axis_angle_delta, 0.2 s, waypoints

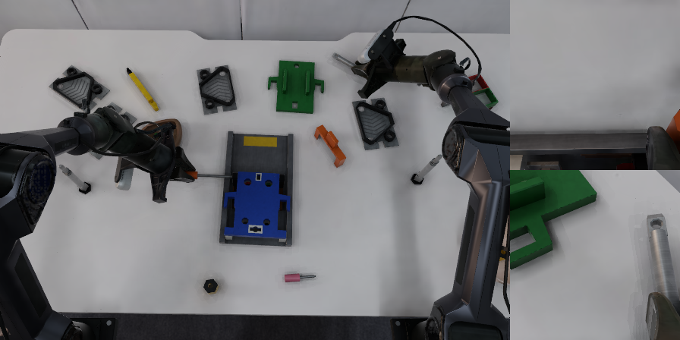R 609 -257 30, 52 53 -67, 79 -60 14, 11. L 327 140 50, -3 -51 -86, 100 -5 -1, 16. Camera -1 1 858, 38 0 -92, -1 -100 0

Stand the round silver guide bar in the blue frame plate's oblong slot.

right position: -0.6 1.2 4.5; rotation: 0.60 0.62 -0.50 5.5; gripper: 0.0
left position: 0.0 0.0 0.0; rotation: 0.30 0.47 0.83 0.1; gripper: 0.0
